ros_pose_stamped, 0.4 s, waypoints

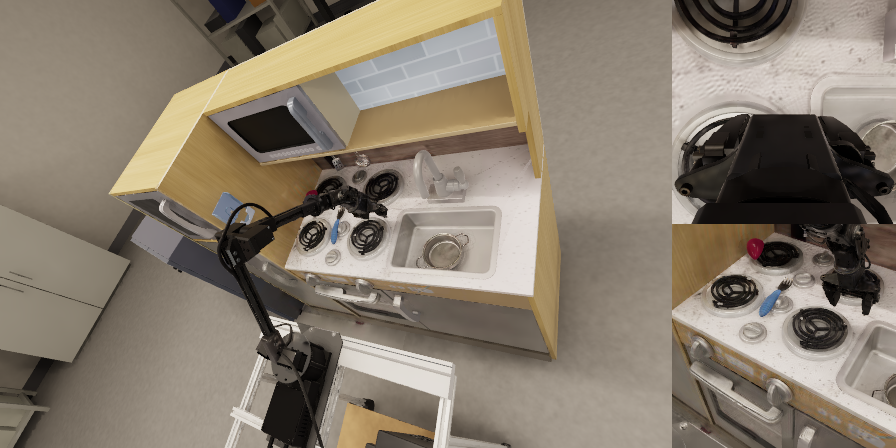R 398 -50 128, 30 -11 -95, -1 -99 11, 50. Camera -13 -501 791, 40 60 -69, 28 -80 -53
pose: {position: {x: 0.3982, y: -0.0497, z: 0.1276}, orientation: {x: 0.987, y: 0.004, z: 0.152, w: 0.057}}
gripper: {position: 0.0498}

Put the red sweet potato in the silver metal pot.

pose: {position: {x: 0.4433, y: 0.0974, z: 0.1500}, orientation: {x: 0.951, y: 0.239, z: 0.196, w: -0.005}}
gripper: {position: 0.0508}
